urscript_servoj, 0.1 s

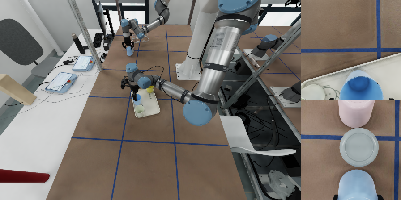R joints 55 -45 61 -78 124 134, 696 -298 78, -1 0 -100, -100 1 1, 65. L joints -54 -104 -96 -102 -125 -46, 523 447 106, 0 0 -100, -1 -100 0, 87. Camera 377 1052 914, 3 -58 -82, -100 -4 -1
servoj([0.9541, -0.7832, 1.0710, -1.3556, 2.1655, 2.3425]) # right
rq_move(67) # right
servoj([-0.9469, -1.8197, -1.6808, -1.7736, -2.1783, -0.8010]) # left
rq_move(2) # left

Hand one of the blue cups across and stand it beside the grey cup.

servoj([0.9469, -0.7800, 1.0513, -1.3338, 2.1614, 2.3501]) # right
rq_move(182) # right
servoj([-0.9235, -1.8250, -1.6317, -1.8321, -2.1650, -0.8263]) # left
rq_move(0) # left
